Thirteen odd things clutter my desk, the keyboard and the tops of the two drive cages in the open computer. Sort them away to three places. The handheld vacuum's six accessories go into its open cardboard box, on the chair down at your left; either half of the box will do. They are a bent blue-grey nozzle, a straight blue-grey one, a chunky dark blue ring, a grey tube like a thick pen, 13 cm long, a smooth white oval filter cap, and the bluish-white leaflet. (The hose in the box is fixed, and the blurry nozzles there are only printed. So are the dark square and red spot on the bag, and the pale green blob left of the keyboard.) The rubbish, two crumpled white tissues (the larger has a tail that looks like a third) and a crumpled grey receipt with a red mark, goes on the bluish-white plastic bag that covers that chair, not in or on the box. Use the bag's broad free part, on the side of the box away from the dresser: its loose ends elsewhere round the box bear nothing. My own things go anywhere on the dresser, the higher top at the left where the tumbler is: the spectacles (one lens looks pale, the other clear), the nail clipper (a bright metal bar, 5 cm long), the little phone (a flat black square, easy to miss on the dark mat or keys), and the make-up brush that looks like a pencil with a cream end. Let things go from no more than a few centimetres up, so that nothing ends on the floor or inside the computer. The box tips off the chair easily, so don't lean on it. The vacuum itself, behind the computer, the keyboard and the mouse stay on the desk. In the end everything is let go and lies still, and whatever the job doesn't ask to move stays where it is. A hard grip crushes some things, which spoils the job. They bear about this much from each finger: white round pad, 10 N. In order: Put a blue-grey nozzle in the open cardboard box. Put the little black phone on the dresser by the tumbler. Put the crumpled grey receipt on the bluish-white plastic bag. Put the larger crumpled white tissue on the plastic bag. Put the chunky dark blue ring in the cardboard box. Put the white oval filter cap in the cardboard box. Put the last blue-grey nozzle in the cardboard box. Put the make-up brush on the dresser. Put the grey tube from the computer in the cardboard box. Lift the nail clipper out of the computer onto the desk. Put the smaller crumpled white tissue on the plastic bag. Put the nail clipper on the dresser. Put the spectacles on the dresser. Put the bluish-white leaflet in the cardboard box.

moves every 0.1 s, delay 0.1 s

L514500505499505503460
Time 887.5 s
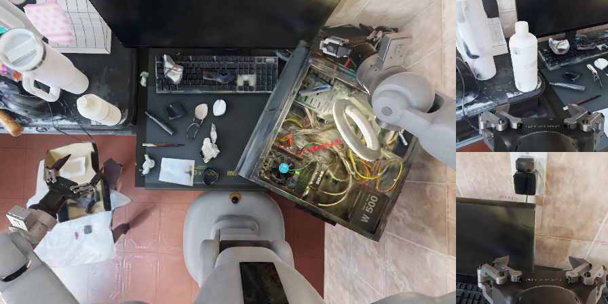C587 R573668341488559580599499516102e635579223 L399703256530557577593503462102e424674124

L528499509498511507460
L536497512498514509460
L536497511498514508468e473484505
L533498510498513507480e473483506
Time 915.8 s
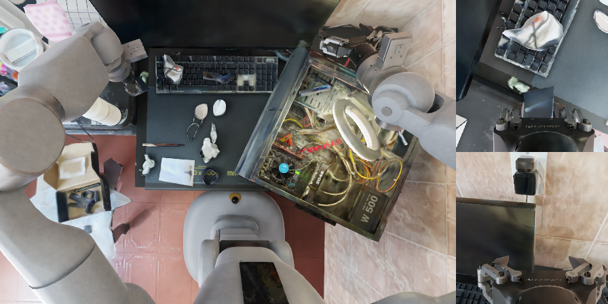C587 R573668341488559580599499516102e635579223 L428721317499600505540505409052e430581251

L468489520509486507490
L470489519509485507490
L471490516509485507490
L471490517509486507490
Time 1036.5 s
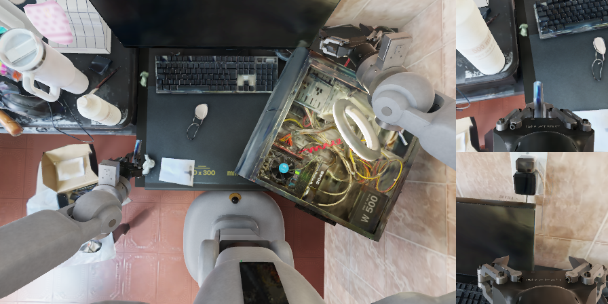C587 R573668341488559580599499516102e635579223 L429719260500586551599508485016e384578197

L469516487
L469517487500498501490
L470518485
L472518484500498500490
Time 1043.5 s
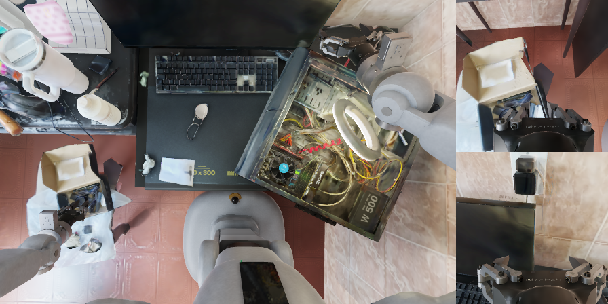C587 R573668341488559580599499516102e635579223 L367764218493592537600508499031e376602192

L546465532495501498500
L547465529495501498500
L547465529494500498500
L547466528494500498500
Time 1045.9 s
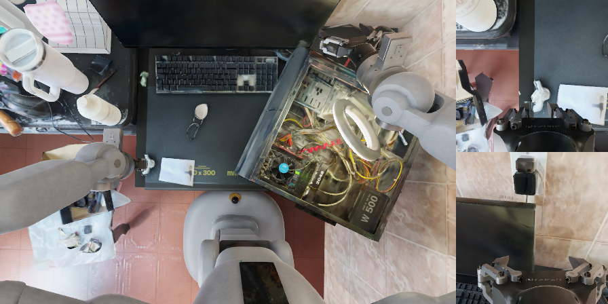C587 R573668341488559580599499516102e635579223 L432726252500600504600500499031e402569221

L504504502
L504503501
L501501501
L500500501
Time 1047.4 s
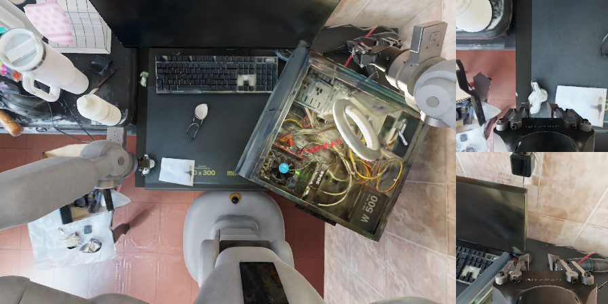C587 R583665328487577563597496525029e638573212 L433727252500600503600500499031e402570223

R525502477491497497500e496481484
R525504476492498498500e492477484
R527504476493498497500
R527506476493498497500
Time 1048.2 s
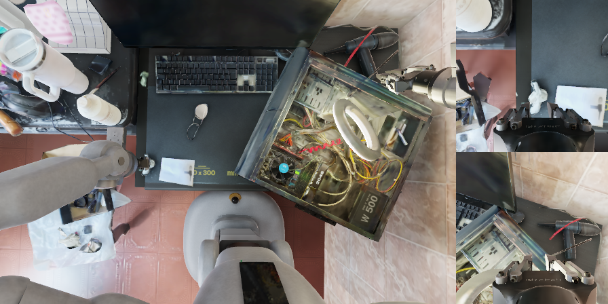C587 R602669308488590543594496535022e637563200 L433727252500600503600500499031e402570223

R523508474493498498500e491485491
R523507475492498498500e484479497
R527507476492498496500
R527508476491498496500
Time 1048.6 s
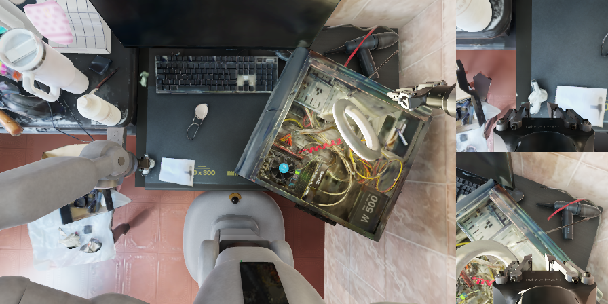C587 R609673299489593534592497538022e635559197 L433727252500600503600500499031e402570223

R524508475491497497500e480482506
R526507476491497496500e478481508
R527507475491497496500
R526507475491497496500
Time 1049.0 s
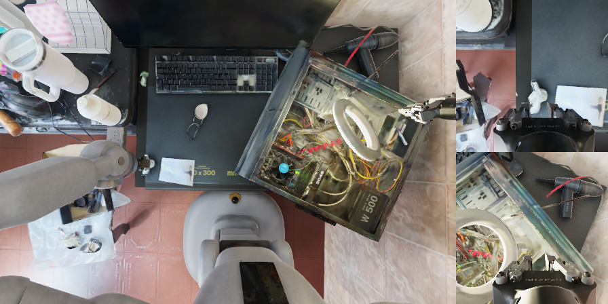C587 R620676287493598519590498544022e627552199 L433727252500600503600500499031e402570223

R525508475491498497500e477487515
R515505486495499498500e472484518
R517505487495499497500
R515505484494498498500
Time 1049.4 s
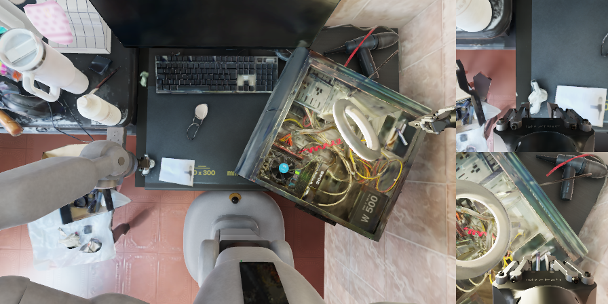C587 R628679280496599510588499547022e620548203 L433727252500600503600500499031e402570223

R516505485494499498500e479493517
R510503491497499498500e473490520
R509506493497499497500
R505509494
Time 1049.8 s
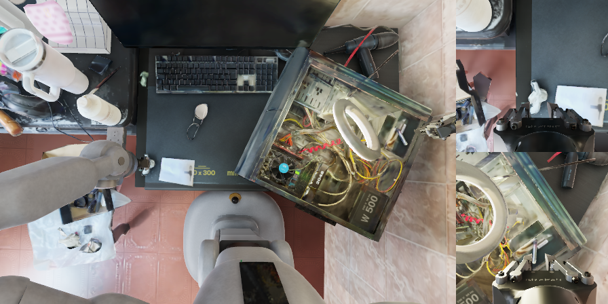C587 R632680276497600504587500549022e614546208 L433727252500600503600500499031e402570223

R504510496e485500517
R504508497e481498518
R505507495498500499500
R504507495498500499500
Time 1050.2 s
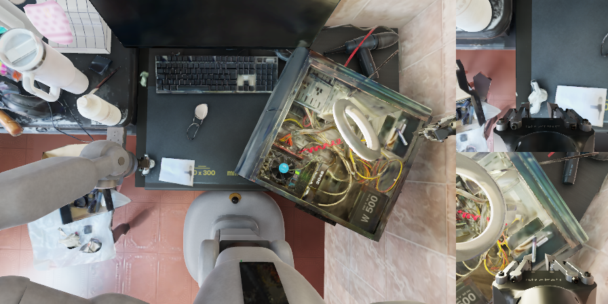C587 R634684274498600502587500549022e609545213 L433727252500600503600500499031e402570223

R503507497
R503505498e489501511
R501503498e489500510
R502502497
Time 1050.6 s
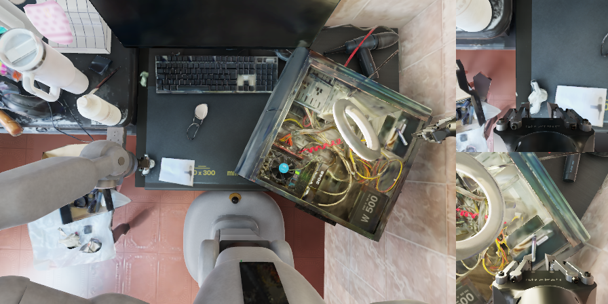C587 R634686273499600502587500549022e607546216 L433727252500600503600500499031e402570223

R500501498
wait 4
R499503500499501500500
R498506500
R498506500500502500500
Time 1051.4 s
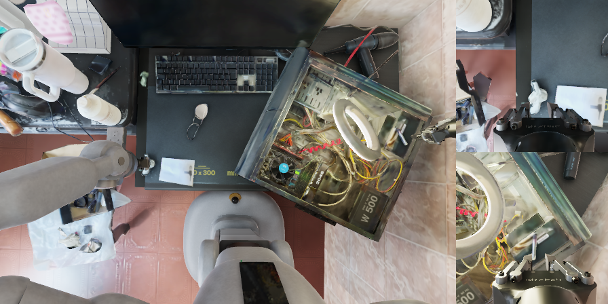C587 R634687273499600501587501548022e605546218 L433727252500600503600500499031e402570223

R497506501500503500500e493502508
R496507500e492502510
R499506498499502499500
R499506498
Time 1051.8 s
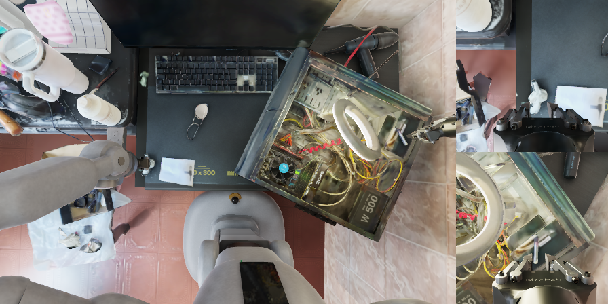C587 R633689273499600501589501546022e604547220 L433727252500600503600500499031e402570223

R498507499500503500500
R498507499
R498507499e497503507
R498508499500501500500e496504508
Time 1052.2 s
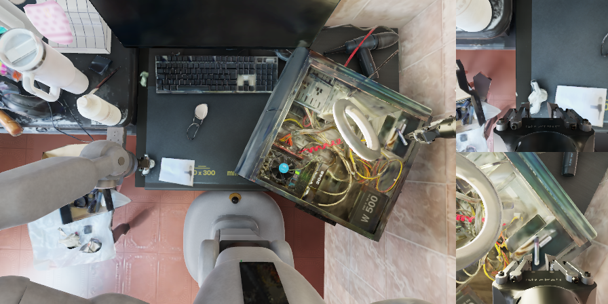C587 R633691273499600501590500543022e604548221 L433727252500600503600500499031e402570223

R499507499
R499507499
R499507500
R499507500
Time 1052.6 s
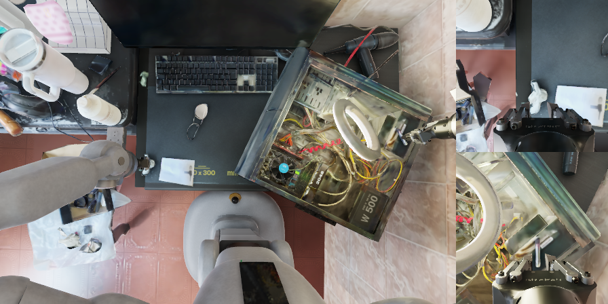C587 R633694273500600501591500542022e603549224 L433727252500600503600500499031e402570223

R499508500
R499508500
R499507500
R499505501
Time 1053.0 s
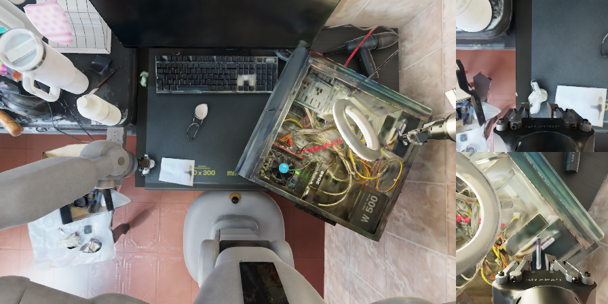C587 R633697272500600501591500542022e603550225 L433727252500600503600500499031e402570223

R499504501
R499504501
R499504501
R499504501
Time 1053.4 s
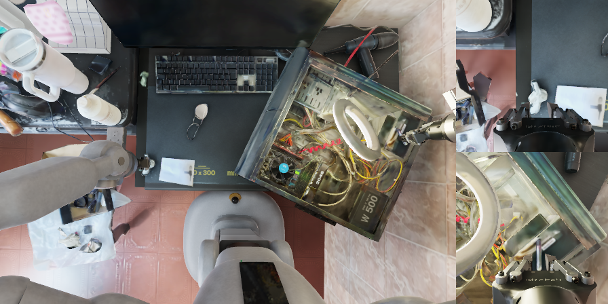C587 R632698272500600501591500542022e604551226 L433727252500600503600500499031e402570223

R499504501
R499504501
R500500500
R500500500
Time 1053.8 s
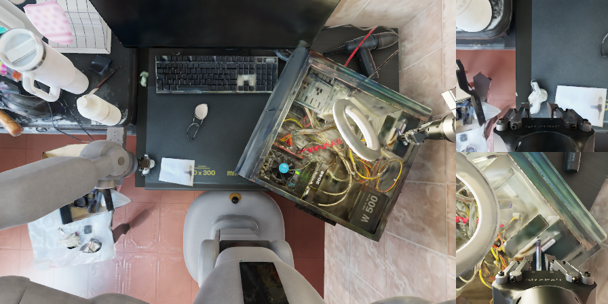C587 R632699273500600501591500542021e604551226 L433727252500600503600500499031e402570223

R500499500
hold
hold
R501500500500500500479
R501501500500500500479
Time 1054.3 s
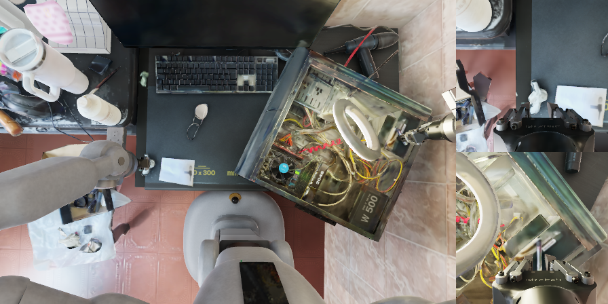C587 R632699272499600501591500542017e604551226 L433727252500600503600500499031e402570223

R500501501500500500487
R500501501500500500492
R500501500500500500492
R500501500500500500492
hold
R496477502
R493453503
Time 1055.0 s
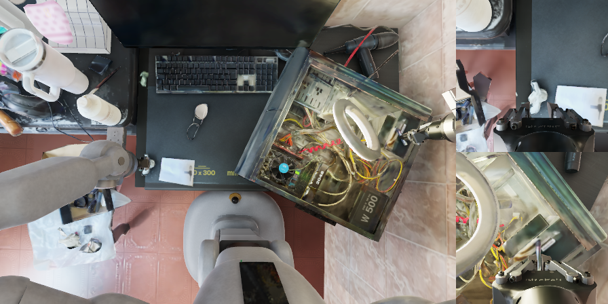C587 R633699272499600501591500542008e604552226 L433727252500600503600500499031e402570223

R485452513502494500492
R476466517502488500492
R469478517501486500492
R469482518502487500492
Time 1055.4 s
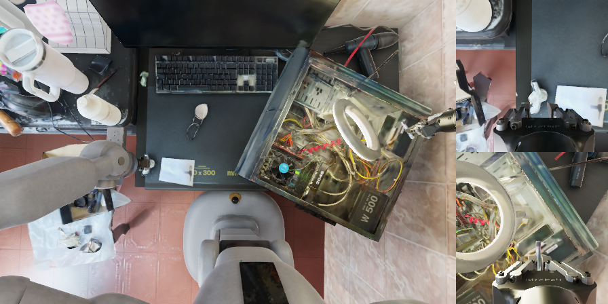C587 R625682276499600501586501551008e597544219 L433727252500600503600500499031e402570223

R470484516502488501492e496494492
R471484516501488501492e500495492
R470484517501489501492
R470484518502489500492
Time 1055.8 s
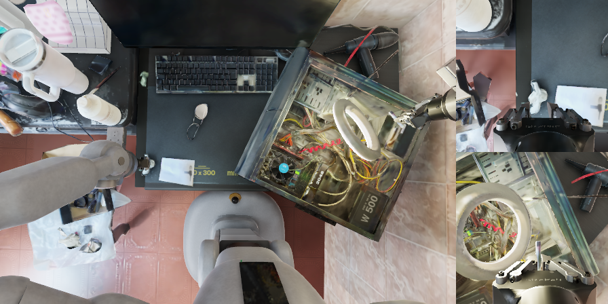C587 R615677282498600502577501564008e594541217 L433727252500600503600500499031e402570223

R470484518502488500492e498497495
R470484517502487500492e503498496
R468486517502488501492
R467488516501488501492
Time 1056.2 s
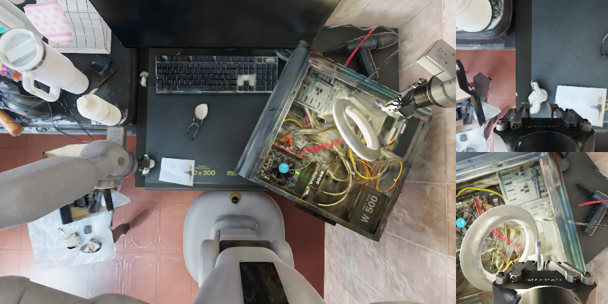C587 R603671288497600503565499576008e593540216 L433727252500600503600500499031e402570223

R468490516501487501492
R468492515502487501492e504503503
R467495514502488500492e508504504
R464496513501488501492
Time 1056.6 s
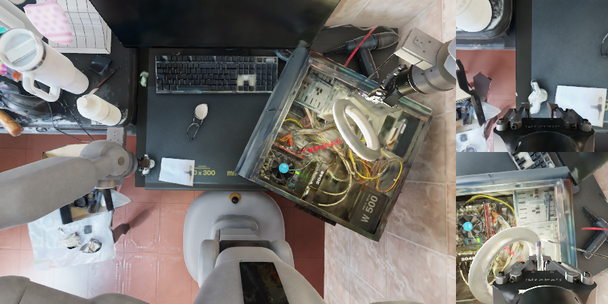C587 R589667295495600505549498587008e591541218 L433727252500600503600500499031e402570223

R464498513501487501492
R465499513501487501492e501506510
R465502510501487500492e505508511
R463504510501488501492
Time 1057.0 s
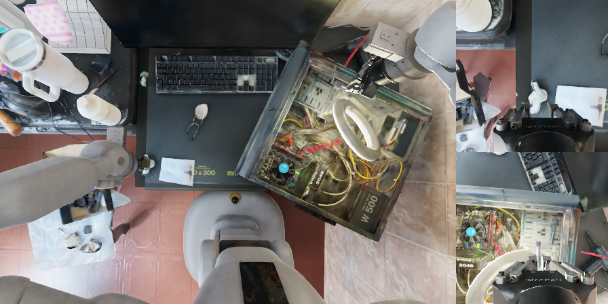C587 R577666299494600505535497594008e590542220 L433727252500600503600500499031e402570223

R463506509501488501492
R465507509501488501492e500510514
R466508507501488500492e504512515
R464509507501488501492
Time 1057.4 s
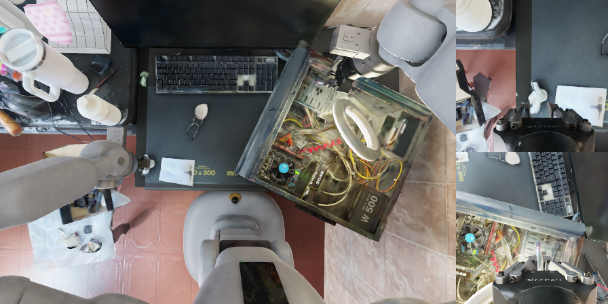C587 R561669303492600505516496599008e589546226 L433727252500600503600500499031e402570223

R464511506501488501492
R465513506501488501492e498514517
R466515504501488501492e503517518
R465515503501489501492
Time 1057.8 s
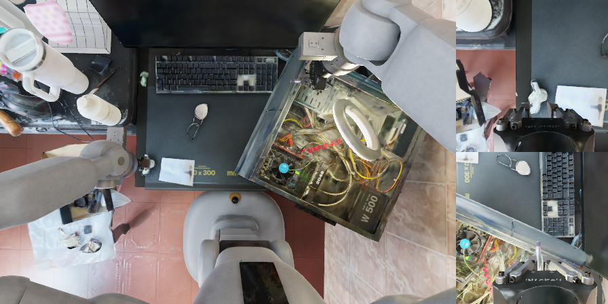C587 R549673305491599506501495600008e588550232 L433727252500600503600500499031e402570223

R467517503501488501492
R468518502501487501493e498520519
R470521500501488500492e503524520
R468522498500488501492
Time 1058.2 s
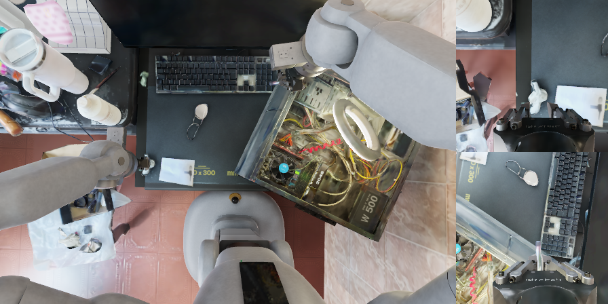C587 R535681306489599506482493598008e586558240 L433727252500600503600500499031e402570223

R470524498500491501492
R473525498501495501492e496523517
R476527496500497500492e501526518
R475528493499497501493
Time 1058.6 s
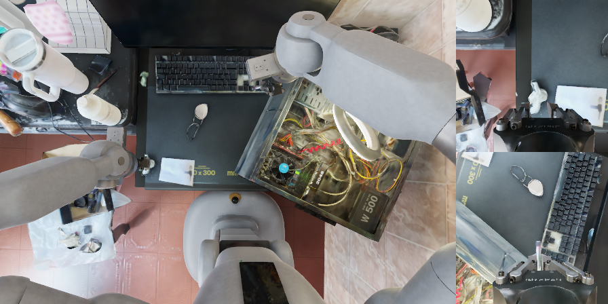C587 R524691306488599505472491595008e584566247 L433727252500600503600500499031e402570223

R477529493500497501492
R480530492500496500492
R483531490500496500492e498528514
R483531490500497500493e502531514
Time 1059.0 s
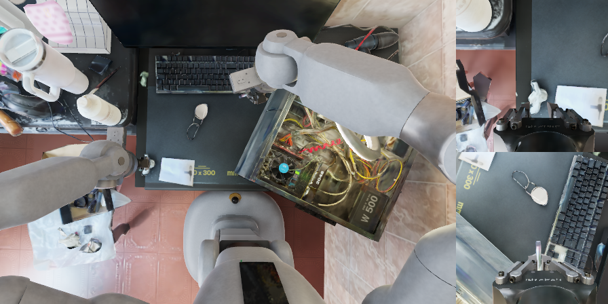C587 R516702303487599505467491594008e581575252 L433727252500600503600500499031e402570223

R483532488499498501492
R483532489500497501492
R484532490500497500493
R485532490500497500492
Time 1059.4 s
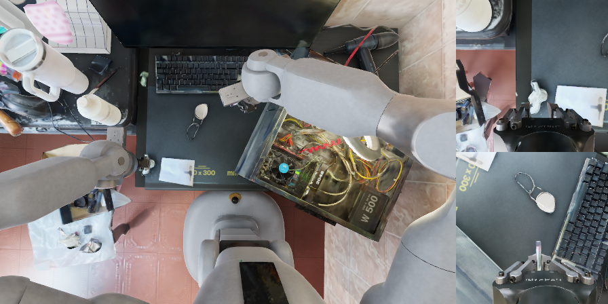C587 R510713300486599505464490593008e580584257 L433727252500600503600500499031e402570223

R486533491500497500493e496532510
R488533491500497499492e498535509
R491520492
R493517496
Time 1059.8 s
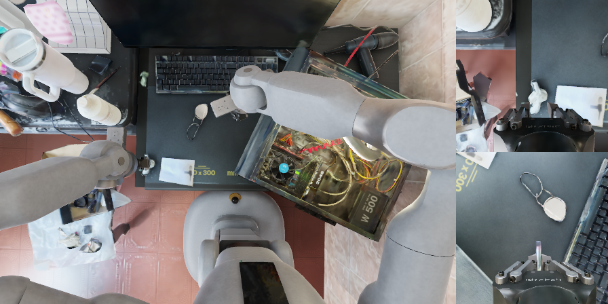C587 R505727296487599504460491591008e577597260 L433727252500600503600500499031e402570223

R495519500
R496523496e500524504
R498514498e504519502
R498510498
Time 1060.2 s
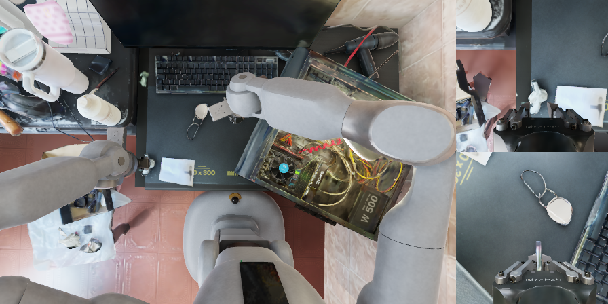C587 R503734296487599505460490591008e576603261 L433727252500600503600500499031e402570223

R499509501
R500511500
R500510500
R499509500
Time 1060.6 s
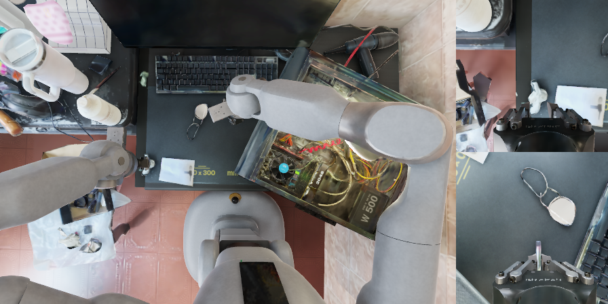C587 R503738295487599504460491591008e577608262 L433727252500600503600500499031e402570223

R499508500e503511500
R500508500e503511500
R499507498
R500504500
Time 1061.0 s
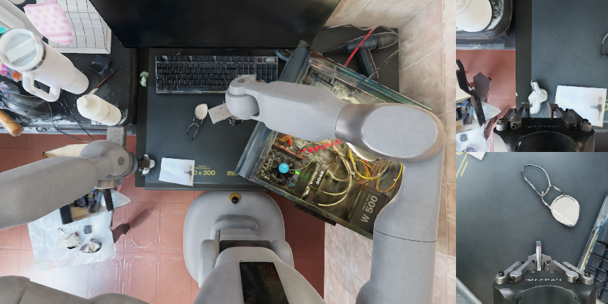C587 R503741295487599504460491591008e577611262 L433727252500600503600500499031e402570223

hold
hold
hold
R500500500500499500516
R500499500500499500516
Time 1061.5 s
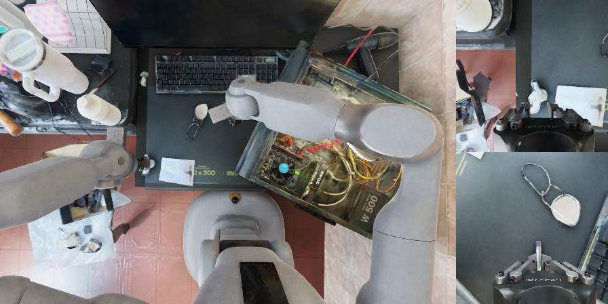C587 R503742295487599504460490591009e577612262 L433727252500600503600500499031e402570223

R500499500500499500513
R500498500
R502476499
R504453498
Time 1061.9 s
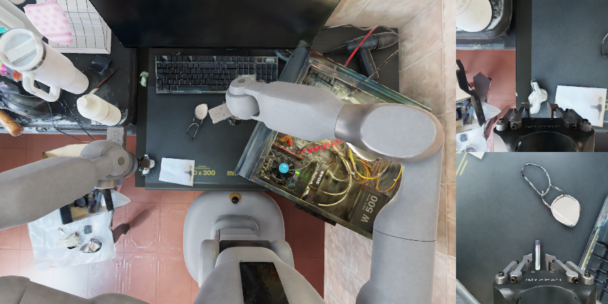C587 R503741295487599504459491591023e578610262 L433727252500600503600500499031e402570223

R504440501
R504441499
R505443496
R505442497
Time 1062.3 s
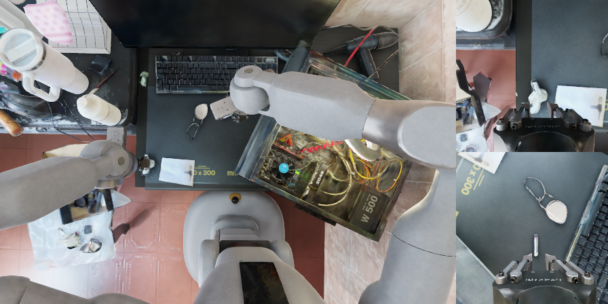C587 R505719294487599504459491591023e583595259 L433727252500600503600500499031e402570223

R508443496
R511443495
R519448490
R525451487e523457472
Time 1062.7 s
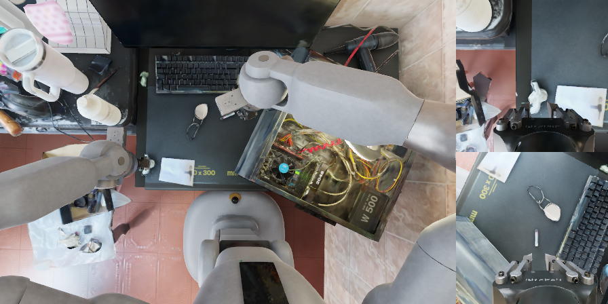C587 R510697292487599504459491591023e590581253 L433727252500600503600500499031e402570223

R528464484e522462472
R530475486
R522488488
R521491489
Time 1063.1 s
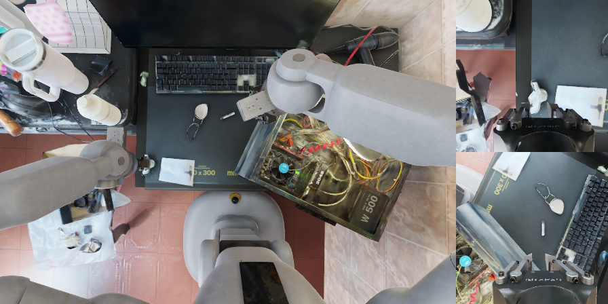C587 R520684287486599505459490591023e599568243 L433727252500600503600500499031e402570223

R525492486e515482479
R528491485e515479476
R526492487
R520494490
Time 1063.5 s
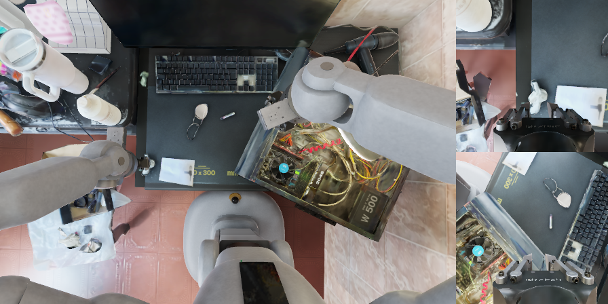C587 R528681283486599504459490591023e605563237 L433727252500600503600500499031e402570223

R515494492
R511494493e503488487
R509494494e500487487
R509495496
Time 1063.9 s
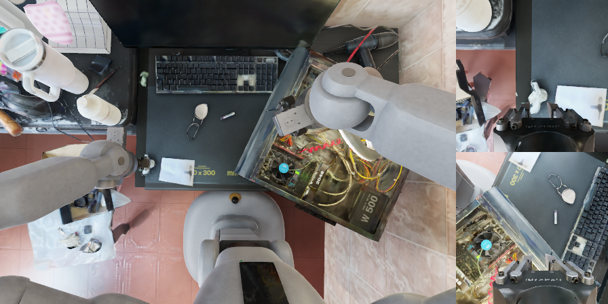C587 R535679280486599504459490591023e609560232 L433727252500600503600500499031e402570223

R507496496
R506497496
R506497496
R506496496e500492491
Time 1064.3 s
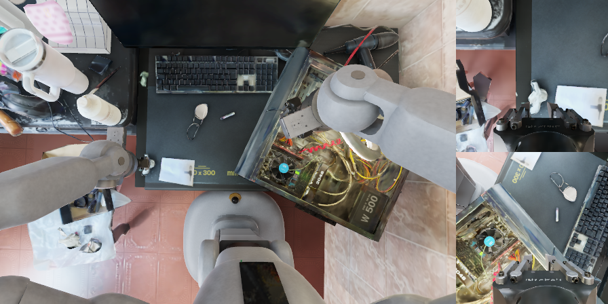C587 R538677278487599505459490591023e610557228 L433727252500600503600500499031e402570223

R504497497e498492493
R502498499
hold
hold
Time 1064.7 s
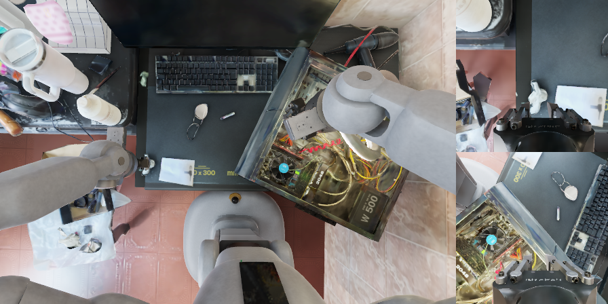C587 R539676278487599505459490591023e610556227 L433727252500600503600500499031e402570223

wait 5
L501507499500500500532
L501514499500500500532
L500520499500500500523
L499520501500500500507
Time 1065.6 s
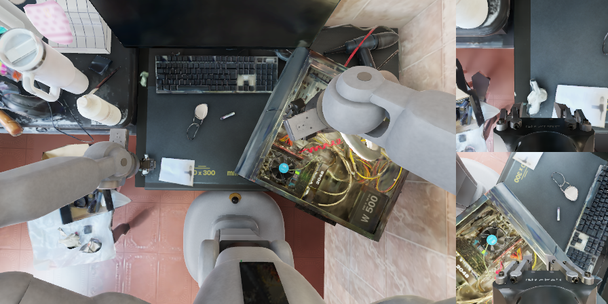C587 R539676278486599504459490591023e610556226 L434731252500600503600500498059e403572226

L499513500
L500510502
L501511502e494513502
L500512501e494514502
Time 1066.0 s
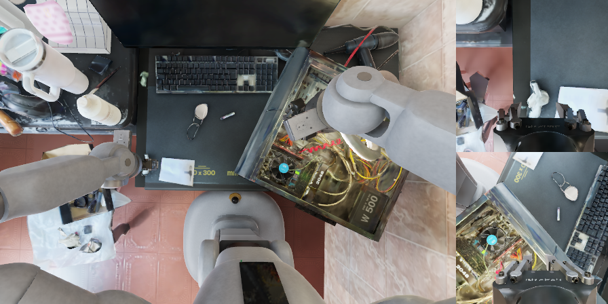C587 R539676278486599504459490591023e610556226 L434736251500600502600500498063e402577229

L499509501
L499507502
L500507502
L500507502
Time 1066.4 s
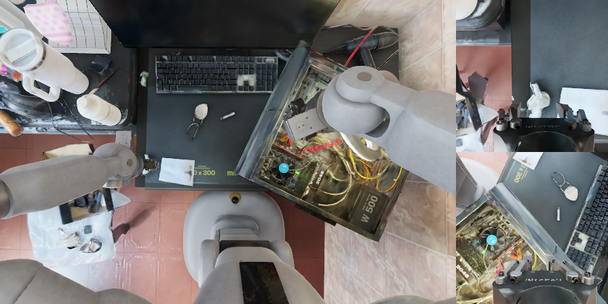C587 R539676278486599504459490591023e610556226 L434740251500600502600500498063e401581230

L500506502
L500505502
L500503502
L500501502
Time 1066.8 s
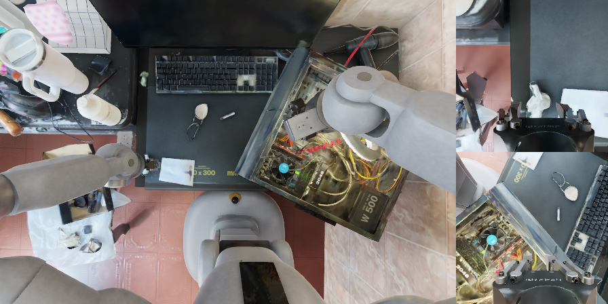C587 R539676278486599504459490591023e610556226 L434742251500600502600500498063e401583231

hold
hold
hold
hold
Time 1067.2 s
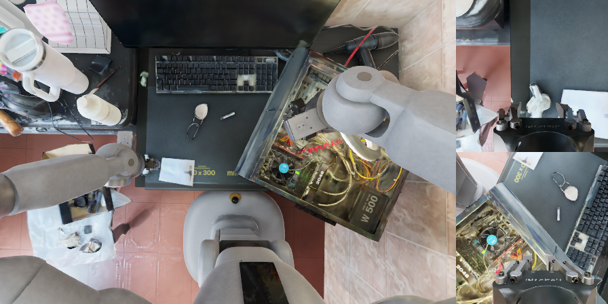C587 R539676278486599504459490591023e610556226 L434742252500600502600500498063e401583232

hold
L500500500500500500460
L500500500500500500460
L500500500500500500460
L500500500500500500462
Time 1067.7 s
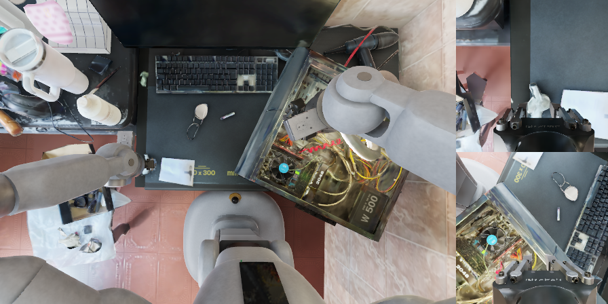C587 R539676278486599504459490591023e610556226 L434742252500600502600500498039e401583232

L500500500500500500462
L500500500500500500462
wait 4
L495478496
L491456493
